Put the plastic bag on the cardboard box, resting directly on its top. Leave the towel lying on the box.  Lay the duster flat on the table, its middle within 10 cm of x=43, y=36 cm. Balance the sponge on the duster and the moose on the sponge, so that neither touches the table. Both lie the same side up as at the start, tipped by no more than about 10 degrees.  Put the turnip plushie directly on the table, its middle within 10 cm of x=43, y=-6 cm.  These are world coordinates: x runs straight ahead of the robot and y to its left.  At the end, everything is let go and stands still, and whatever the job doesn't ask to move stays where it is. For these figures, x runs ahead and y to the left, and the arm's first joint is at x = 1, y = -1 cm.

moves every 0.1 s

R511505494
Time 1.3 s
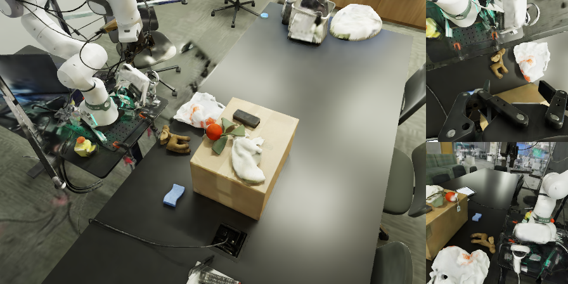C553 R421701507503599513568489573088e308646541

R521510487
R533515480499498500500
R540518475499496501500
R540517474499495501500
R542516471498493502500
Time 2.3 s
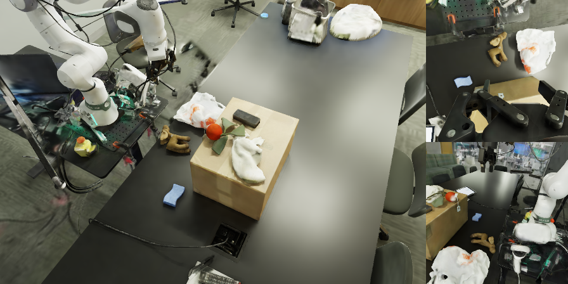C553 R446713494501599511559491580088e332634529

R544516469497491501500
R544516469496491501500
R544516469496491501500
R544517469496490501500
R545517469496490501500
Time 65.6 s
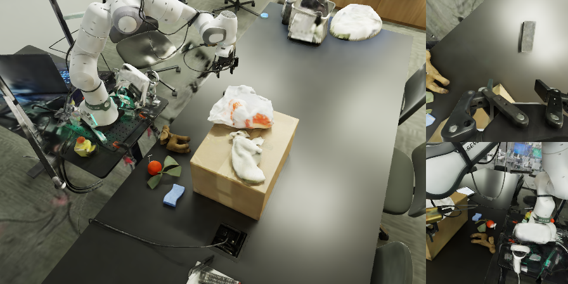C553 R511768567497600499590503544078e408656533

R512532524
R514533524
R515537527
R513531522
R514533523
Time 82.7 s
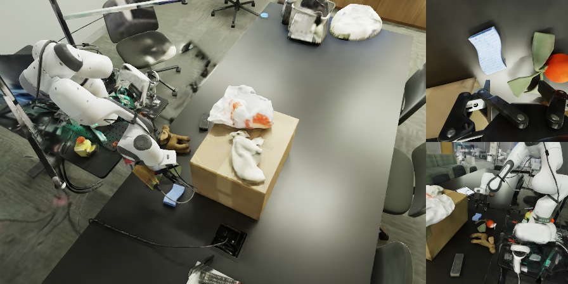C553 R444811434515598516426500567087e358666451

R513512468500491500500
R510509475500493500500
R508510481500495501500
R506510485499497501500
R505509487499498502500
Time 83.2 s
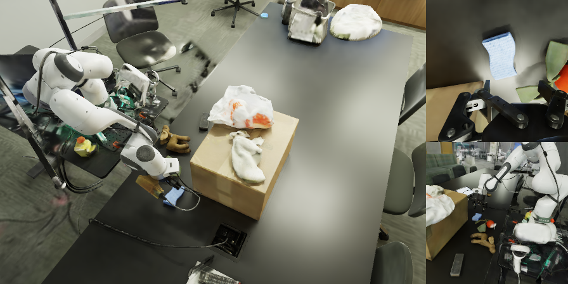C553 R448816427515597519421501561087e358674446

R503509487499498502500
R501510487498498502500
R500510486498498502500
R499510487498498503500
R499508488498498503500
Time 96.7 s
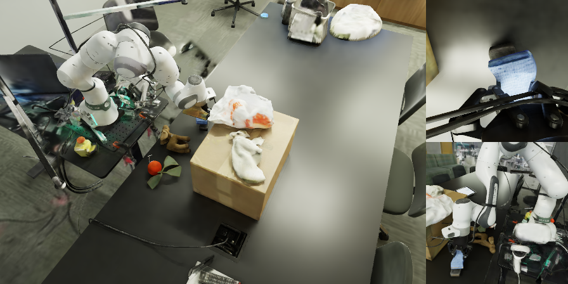C553 R482824544508598520407500536052e419674492

R511518507
R511519507
R511516507
R511513507
R511510507
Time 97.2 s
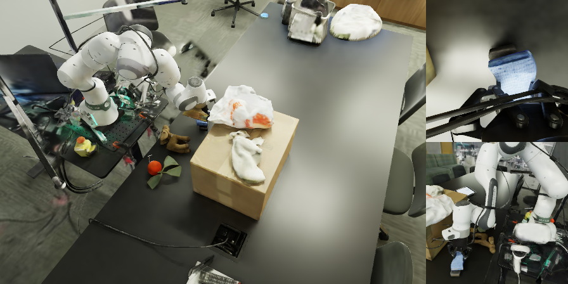C553 R482827544508598520407500537052e420676493

R510509507
R509508506
R506506505
R503504502
hold
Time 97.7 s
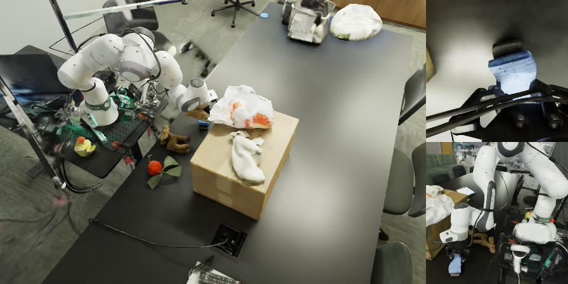C553 R485830547508597521407500537052e422679494

hold
R499498498
R498497499
R498497499
R498497499
R498497499
R498497499
R498497499
R498497499
R498498499
R498498499
R497498500
R497499500
R497499500
hold
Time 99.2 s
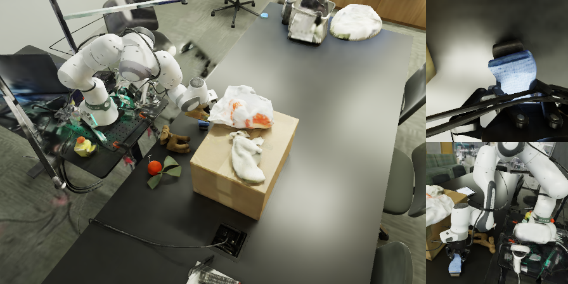C553 R485829546508597521407500537052e422679494

hold
hold
hold
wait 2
R501500501500500500536
R501500501500500500536
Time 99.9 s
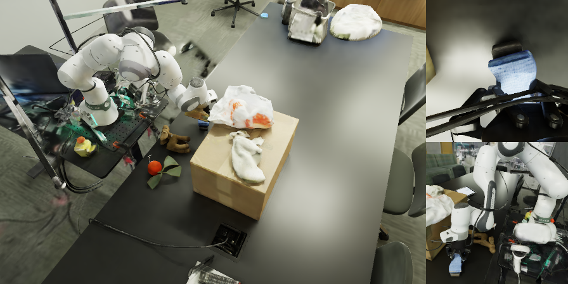C553 R484829546508598521407500537055e422679494

R501500501500500500536
R501500501500500500529
R501500501500500500520
R501500500500500500512
hold
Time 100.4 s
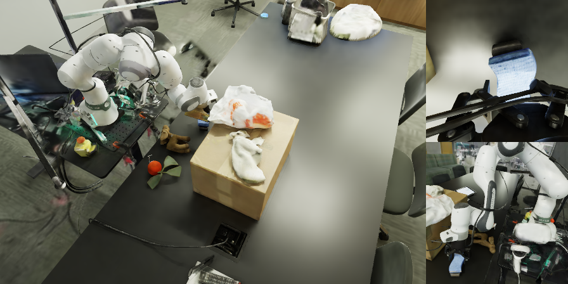C553 R484829546508597521407500537088e422679494

hold
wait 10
R500489500
R499477500499500501500
R488470496498499501500
R476466491497498502500
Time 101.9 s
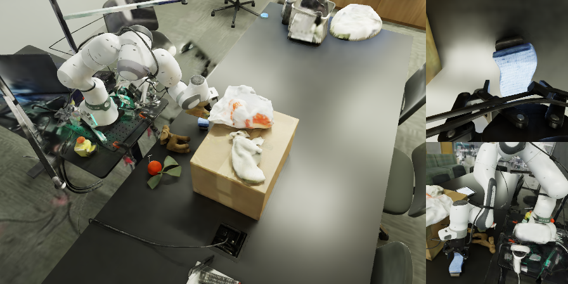C553 R486824546509597521407501537088e420676493

R460469486495495503500
R450473483494493504500
R447477482494492503500
R445479481494491503480
R445481481493490502480
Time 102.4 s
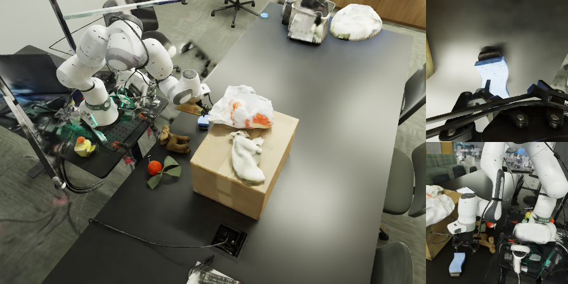C553 R472817541504599516405499531080e412664493

R445482480493489502483
R459485485495491501493
R460486483495491500500
R459487482494490500500
R454487480494489500500
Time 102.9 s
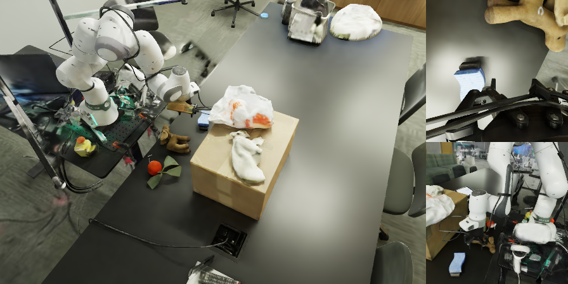C553 R456813536500600509402498522068e405656494

R465489484495492499500
R464490483495492499500
R463491483495491498500
R460492484496491498500
R469492490497493498500
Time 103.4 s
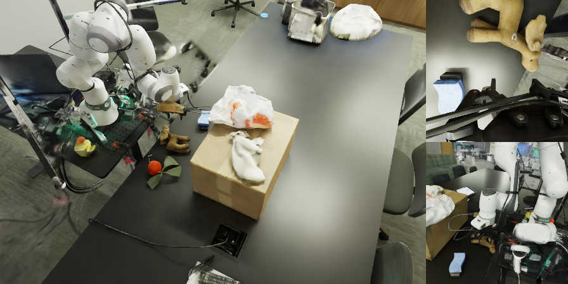C553 R442812529498600502401497512068e400650497

R472492493498495497500
R477492494499496497500
R478494495500497497500
R481494496500498498500
R484494498501498498500
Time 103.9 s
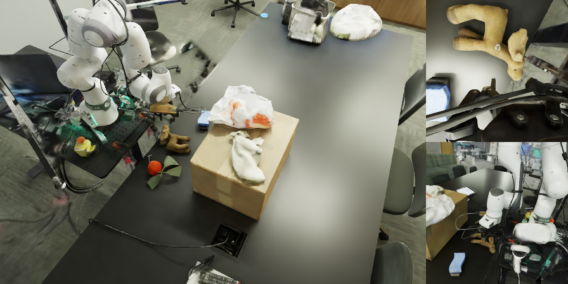C553 R433812525498600499400498507068e398647500

R490494500501498497500
R492496501501499497500
R491498499
R490501498
R489502496
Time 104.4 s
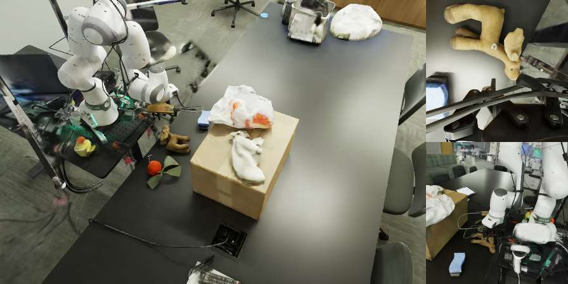C553 R431812526500600499400500507068e397647502

R488504495
R489504493
R490504493
R491504492
R491504492
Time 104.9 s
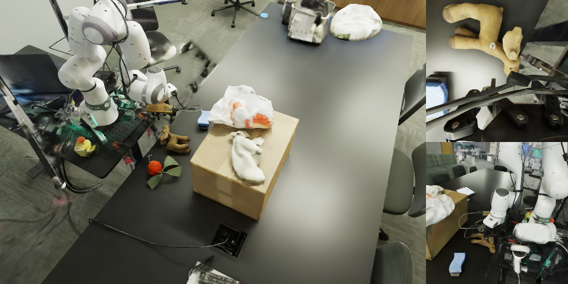C553 R430812527501600499400502508068e398647502

R491504492
R491504492
R491504492
R491504492
R491504492
R488515492
R486527491
R484540490500498502500
R483549488500498504500
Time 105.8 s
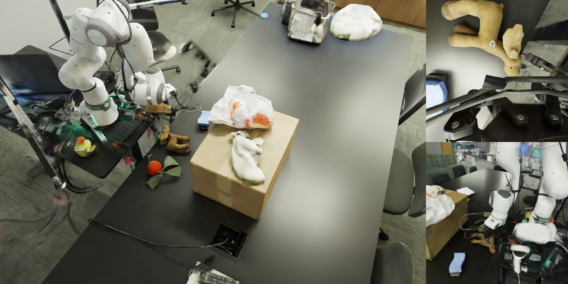C553 R429815528504600500400504507068e401649502

R483546486499498505500
R484545484499498505500
R485540483498497504500
R500500500500500500500
R500500500
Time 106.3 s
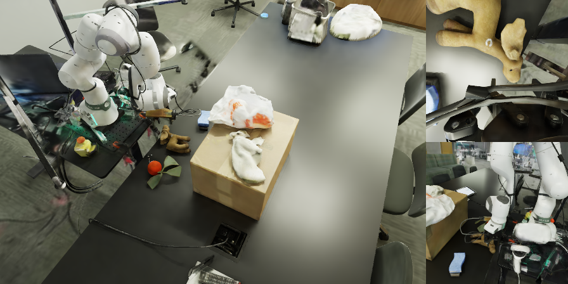C553 R429821529503600501400503508068e407656499

R500496500
R500495499
R499496500
R499496500
R498496500
R504487501500500501482
R509479502499502502482
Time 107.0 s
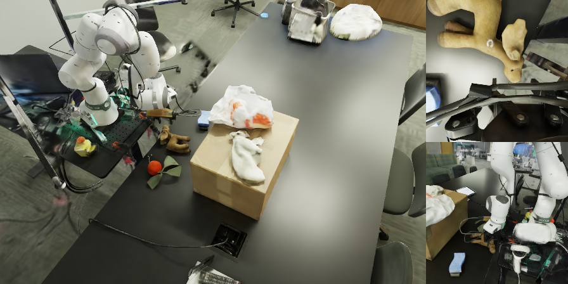C553 R430820528502600500400502510060e406655500

R514472501499502502485
R516467501499502502495
R512469496500508501500
R508474490500515500500
R503482483499521500500
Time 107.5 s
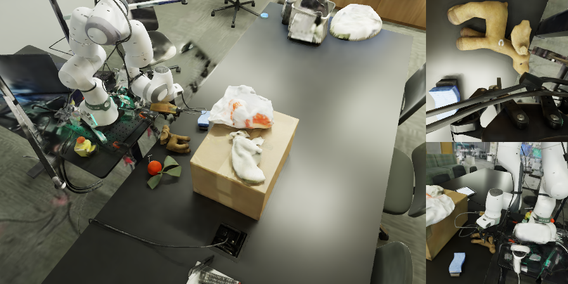C553 R437811527500600500402500522050e399647503

R502487480499524501500
R502490480499525501500
R504491482499526501500
R504492482499527501500
R505492483499528500500
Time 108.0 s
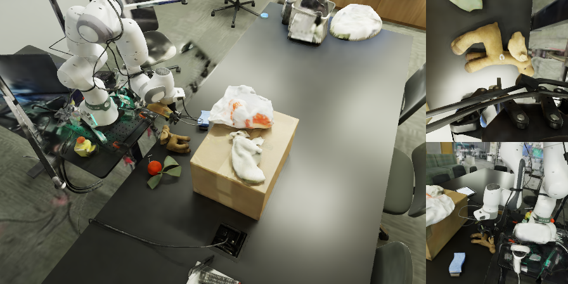C553 R439808519500600500414500551050e394645501

R505492483499528500500
R505493483499528500500
R505494482499528501500
R505495481500528501500
R505496481500528501500
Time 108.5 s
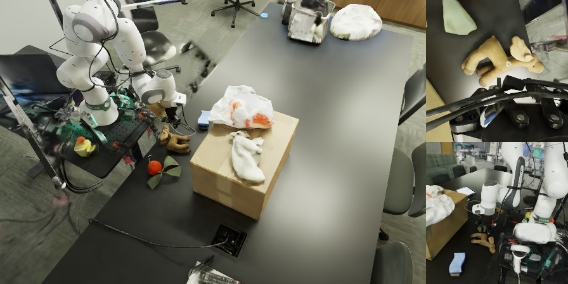C553 R442807512500600500437500578050e392643500

R506497481500528501500
R506499482499528501500
R508500482499528501500
R509502480499528501500
R510504479499528501500
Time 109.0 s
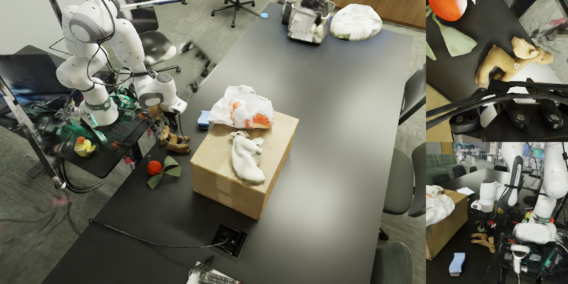C553 R443806505500600501464499593050e391643499

R509506478499528501500
R509508479499528501500
R510511481500528501500
R511513483500528501500
R511517486500528501500
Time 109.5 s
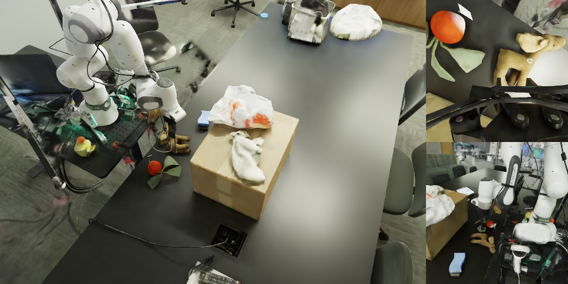C553 R445806495500600500502500600050e392644498

R511520487501528501500
R510526491501520501500
R510529494501512501500
R510530496501506500500
R509524499501503500500
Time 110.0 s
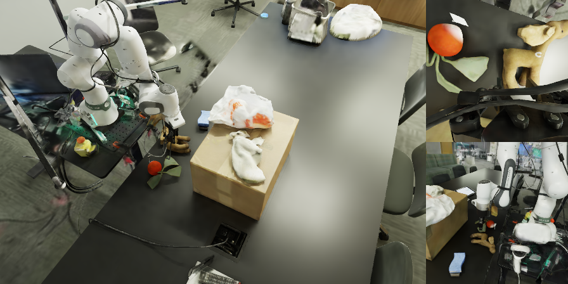C553 R446812491499600500521500598050e396648496

R508522501
R508520502
R507520502
R507520503
R506521503
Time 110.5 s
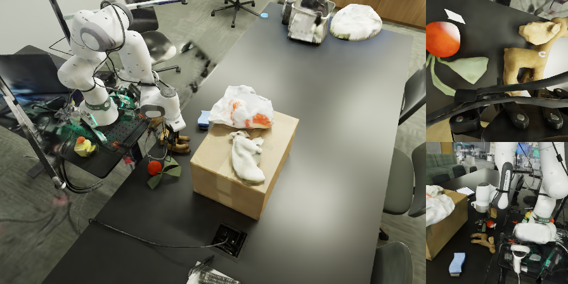C553 R447815491499600500522500598050e400651496

R506521503
R506518502
R506515502
R506512502
R505511502
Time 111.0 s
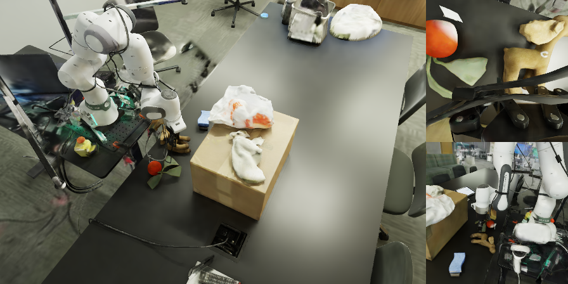C553 R447818491499600500522500598050e403653495

R505510502
R504509502
R503507501
R501504500
hold
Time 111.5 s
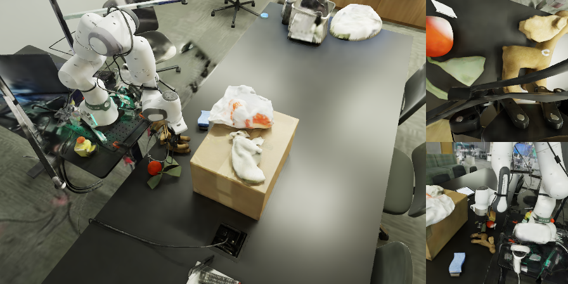C553 R448821491499600501522500597050e405655495

hold
R500498500
R500497500
R499498500
R499498500
R499498500
R499498500
R499498500
R499498500
R499498500
R499498500
R499498500
R499498501
R498498501
R498499501
R498499501
R498499501
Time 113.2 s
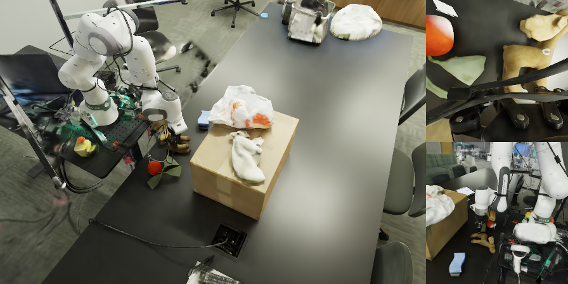C553 R448821491499600500522500597050e405655495

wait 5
R500504500
R500507500
R501509500
R501512500
R501515500
R502517499
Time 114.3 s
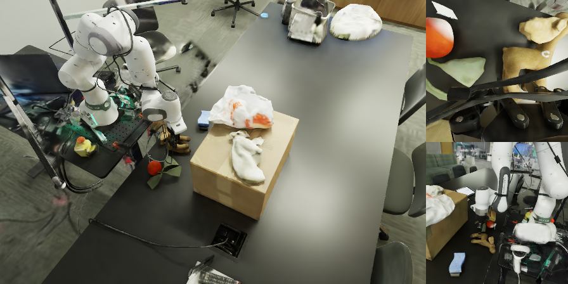C553 R448821492499600501522500597050e405655495

R503518499
R505519498
R507519497
R508520497
R508520497
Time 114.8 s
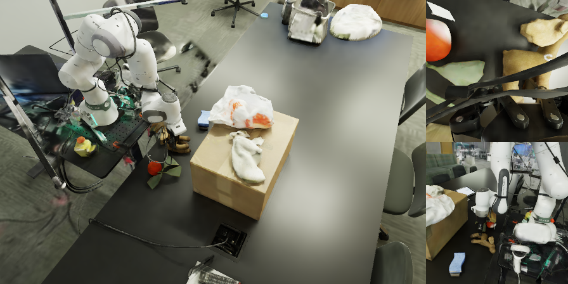C553 R446824492498600501522500598050e408658495

R508520497
R507521497
R507521497
R507521497
R507521497
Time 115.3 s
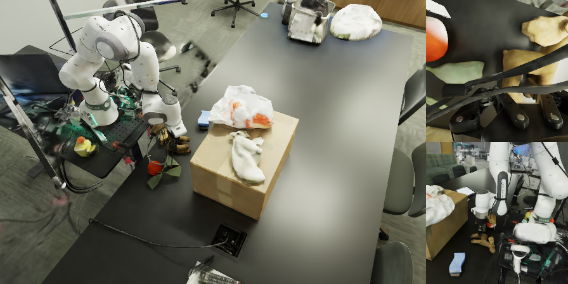C553 R447827492498600501522499598050e410660495

R507522498
R506522498
R505520498
R504518497
R503515496
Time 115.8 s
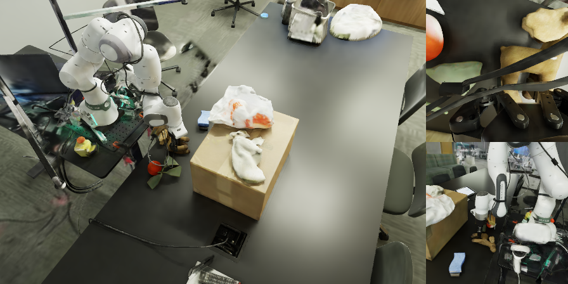C553 R447830492498600501522499598050e413663496

R504513496
R505511496
R505511496
R504510497
R503508499
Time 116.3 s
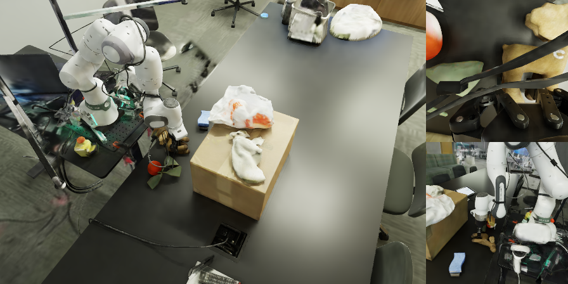C553 R448832491499600501522500598050e414665496

R502504500
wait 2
R500498500
R500498500
R499498500
R499498500
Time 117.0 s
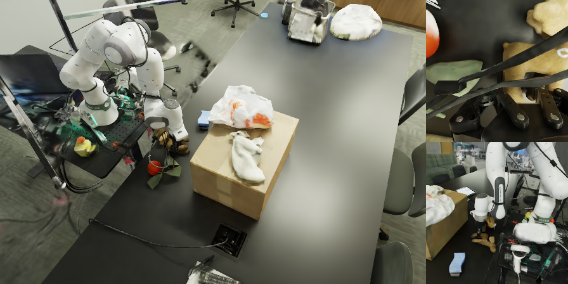C553 R448834491499600500522500597050e415666496

R499498500
R499498500
R499498500
R499498500
R499498501
R499498501
R499498501
R499498501
R499498501
R499498501
R498499501
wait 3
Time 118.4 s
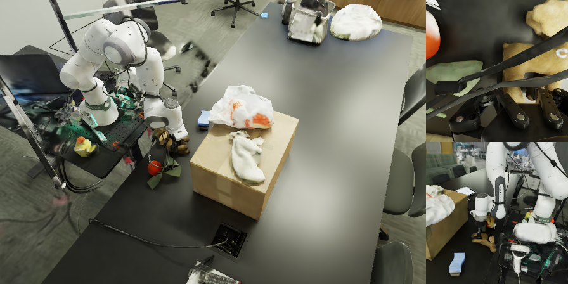C553 R448833491499600500523500597050e415666496

hold
hold
hold
R501500500500500500460
R501500500500500500460
R501500500500500500460
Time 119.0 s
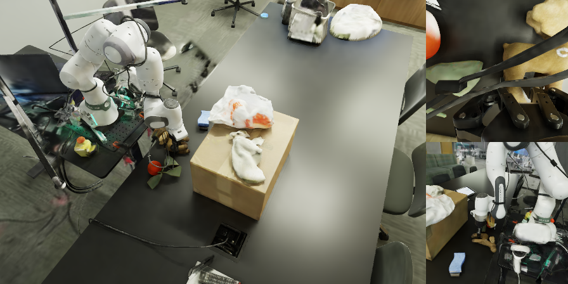C553 R448833491499600500522500597033e415666496

R500500500500500500463
R500500500500500500472
R500500500500500500477
R500500500500500500477
R500500500500500500477
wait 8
R503491498
R506481496500502500490
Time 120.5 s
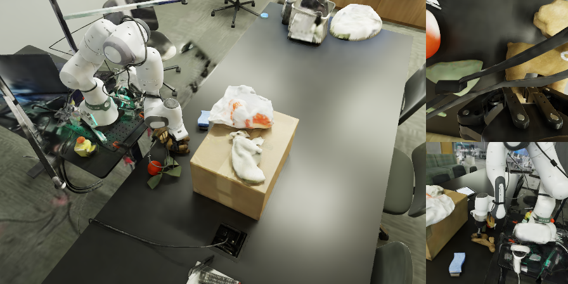C553 R449832491500600500522500597023e414665496

R513478488500509500490
R517478480500517501490
R521484473500523501490
R525491471500526501490
R519498479500520501490
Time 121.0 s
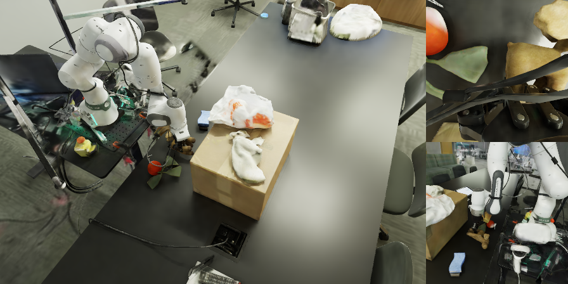C553 R456826484501600500541500591023e410661493

R519503481500519502490
R518507484501518502490
R518509484501518502490
R516514486501514501490
R513518489501510501490
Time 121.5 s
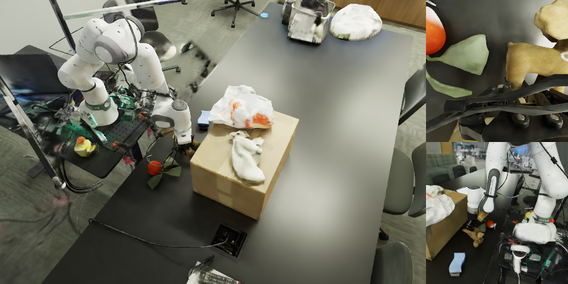C553 R461825479501600500557500582023e410662492

R509520492501507502490
R507519495501505502490
R506518496501504502490
R505518496501503502490
R504519496501503501490
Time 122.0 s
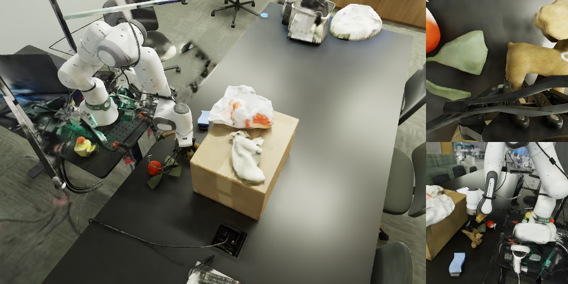C553 R462828478500600500560500580023e412665491

R504519497
R504517497
R504514497
R505511496
R505510496
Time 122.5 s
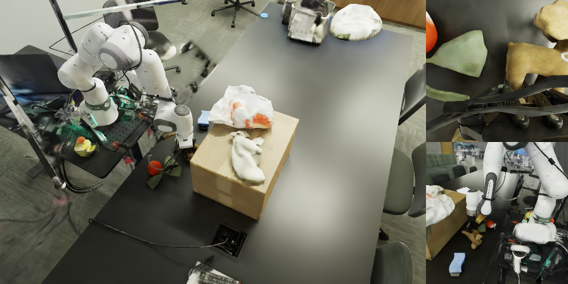C553 R462831478500600500560500580022e413667490

R504509496500502500524
R504509497500502500524
R503509497500502500524
R502507498500501500515
R501504499500501500506
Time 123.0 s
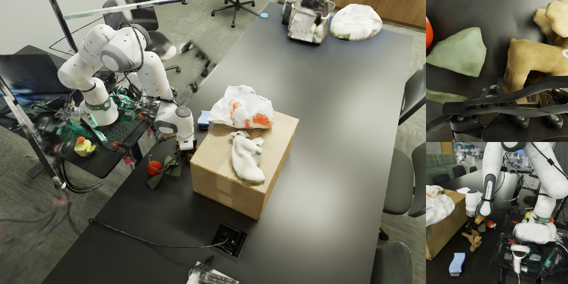C553 R463833477500600500561500579046e414669489

hold
hold
hold
hold
hold
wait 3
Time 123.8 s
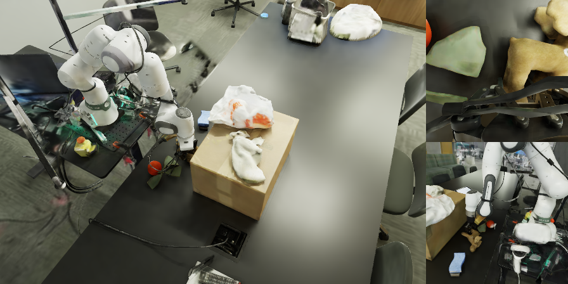C553 R463833477500600500562500579046e414669489

hold
hold
hold
hold
hold
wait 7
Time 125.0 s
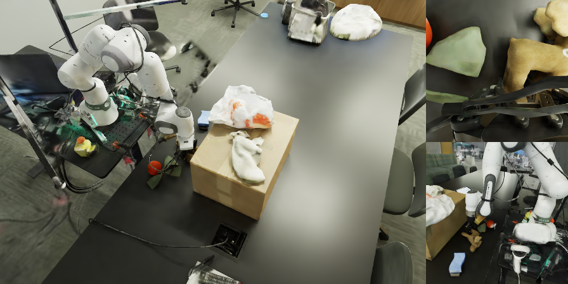C553 R463833477500600500562500579046e414669489

hold
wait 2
R501485499
R500469499
R499454502500497501500
R495445504500493502500
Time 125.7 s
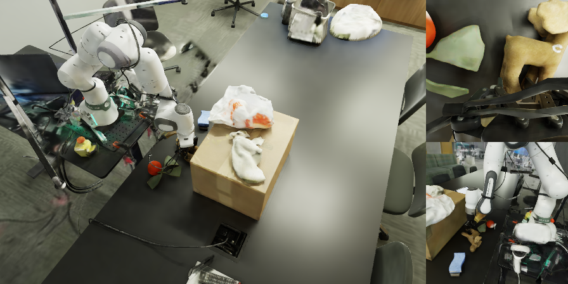C553 R465826478502600500561499579046e411664490

R490450509500486503500
R487458512500479503500
R484470514500475503522
R484478514500474503522
R485484513500473503519
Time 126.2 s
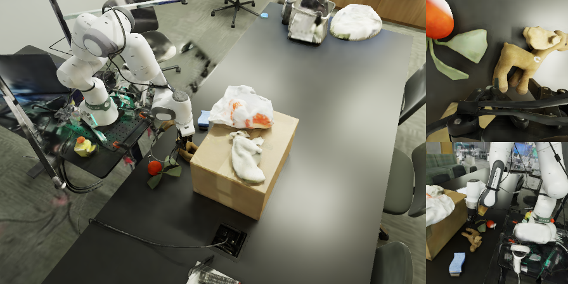C553 R463813483502600500540499592062e402653492

R487486513500473503510
R490489514500472503500
R493491516500472502500
R495494517499472502500
R496496517499472502500
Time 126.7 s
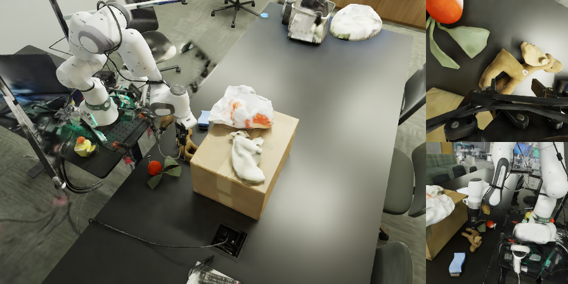C553 R460810490501600501508499600068e399650493

R497497517499472502500
R498498517499472502500
R499498516499472502500
R500498516499473502500
R500498516499473502500
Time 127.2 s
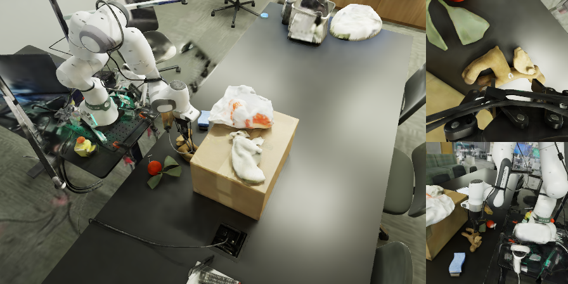C553 R460810499501600501475499597068e399650494

R500498516499473502500
R500499516499472502500
R500499515499472502500
R501500515499472502500
R501500515499472501500
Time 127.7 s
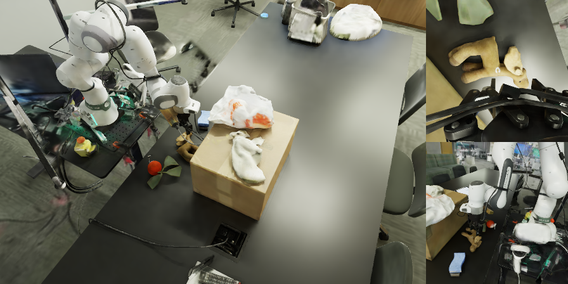C553 R459810507501600501444500583068e399650495

R501501515499473501500
R501502516499473501500
R502503517499475502500
R503504517499478502500
R504505515499481502500
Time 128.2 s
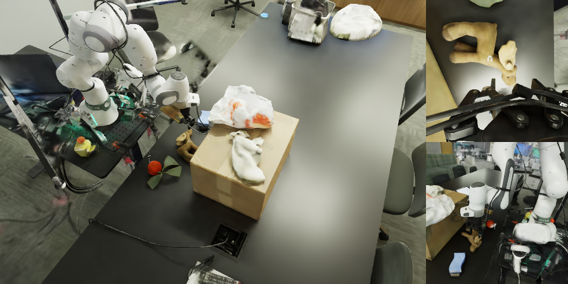C553 R458809514501600501422500563068e399650496

R504506512499486501500
R505507509499490501500
R506508507499493501500
R506509507499494501500
R507509506499495501500
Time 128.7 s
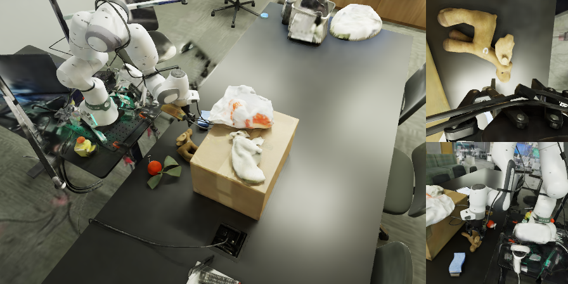C553 R457810519500600500416500554068e400650497

R508510506499495501500
R509509503499497501500
R510508500
R511507497
R511507496
